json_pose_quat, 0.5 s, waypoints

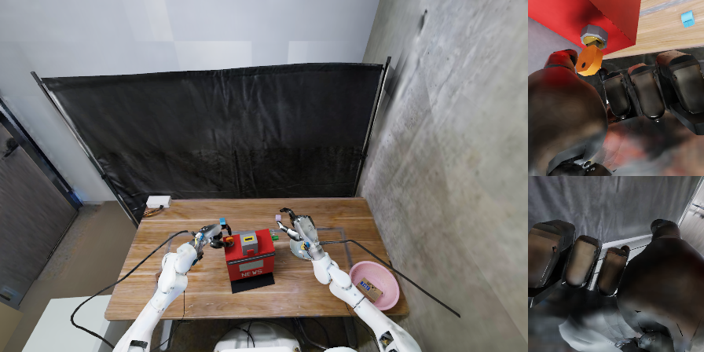R 550 -122 453, 58 81 -7, -48 27 -83, 41, tips 1 -132 245, 2 -182 245, 13 -140 144, 30 -147 140, 45 -146 122. L 538 106 319, 11 -60 -79, 98 17 1, 34, tips -41 137 239, -41 180 239, -17 145 148, 0 151 137, 18 158 128. Camera -85 -9 1340, 71 -4 -71, -5 -100 1
{"right": {"position": [0.550, -0.122, 0.453], "rotation": [0.682, -0.604, 0.413, -0.013], "gripper": 0.041, "thumb": [0.001, -0.132, 0.245], "index": [0.002, -0.182, 0.245], "middle": [0.013, -0.140, 0.144], "ring": [0.030, -0.147, 0.140], "little": [0.045, -0.146, 0.122]}, "left": {"position": [0.538, 0.106, 0.319], "rotation": [0.248, 0.610, 0.725, -0.203], "gripper": 0.034, "thumb": [-0.041, 0.137, 0.239], "index": [-0.041, 0.180, 0.239], "middle": [-0.017, 0.145, 0.148], "ring": [0.000, 0.151, 0.137], "little": [0.018, 0.158, 0.128]}}

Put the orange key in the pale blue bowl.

{"right": {"position": [0.545, -0.121, 0.484], "rotation": [0.706, -0.573, 0.413, -0.047], "gripper": 0.044}, "left": {"position": [0.537, 0.105, 0.319], "rotation": [0.247, 0.610, 0.725, -0.204], "gripper": 0.032}}
